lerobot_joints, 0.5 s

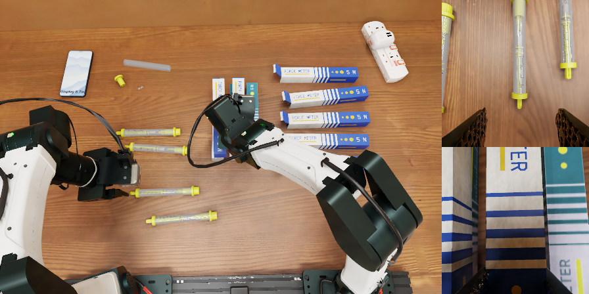R joints 39 113 70 -22 20 36, 382 -19 46, 52 -2 -85, -4 -100 0, 32. L joints 16 86 62 -73 23 107, 231 247 129, 0 -42 -91, -100 -1 0, 50. Camera 68 26 801, 34 0 -94, -3 -100 -1
{"right_j1.pos": 39.0, "right_j2.pos": 113.4, "right_j3.pos": 70.3, "right_j4.pos": -22.1, "right_j5.pos": 19.9, "right_j6.pos": 36.3, "right_grip.pos": 33, "left_j1.pos": 16.1, "left_j2.pos": 85.7, "left_j3.pos": 61.6, "left_j4.pos": -73.0, "left_j5.pos": 23.5, "left_j6.pos": 107.3, "left_grip.pos": 51}

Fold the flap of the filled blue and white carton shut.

{"right_j1.pos": 39.0, "right_j2.pos": 113.4, "right_j3.pos": 70.5, "right_j4.pos": -22.4, "right_j5.pos": 19.7, "right_j6.pos": 35.8, "right_grip.pos": 48, "left_j1.pos": 16.1, "left_j2.pos": 85.7, "left_j3.pos": 61.6, "left_j4.pos": -73.0, "left_j5.pos": 23.5, "left_j6.pos": 107.2, "left_grip.pos": 51}
